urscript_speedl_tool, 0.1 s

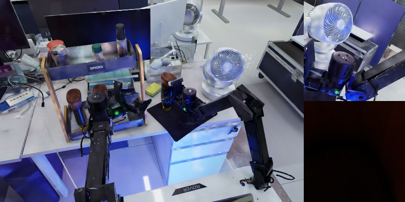R 84 720 857, -52 8 85, 85 -1 52, 59. L -35 537 581, 81 2 59, 56 -37 -74, 87. Camera 867, 0 69 73, 100 0 0

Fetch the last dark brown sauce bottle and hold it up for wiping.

speedl(in_tool([0.134, -0.004, -0.010, 0.00, -0.05, 0.00]), a=5) # right
rq_move(203) # right
speedl(in_tool([-0.026, 0.025, 0.097, -0.53, -0.28, -0.01]), a=5) # left
rq_move(0) # left
